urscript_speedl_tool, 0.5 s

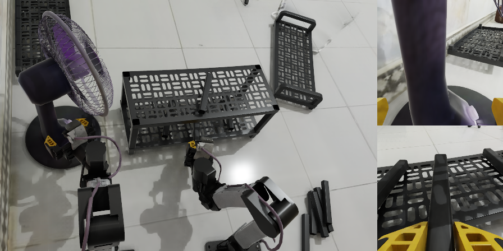R 264 989 517, 0 24 97, 100 1 0, 22. L -191 933 486, -71 9 70, 70 0 71, 93. Camera 1093, 20 84 50, 97 -23 0

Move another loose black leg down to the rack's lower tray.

speedl(in_tool([0.000, -0.008, 0.095, 0.10, -0.03, -0.03]), a=5) # right
rq_move(255) # right
speedl(in_tool([0.000, 0.000, 0.000, 0.00, 0.00, 0.00]), a=5) # left
rq_move(1) # left
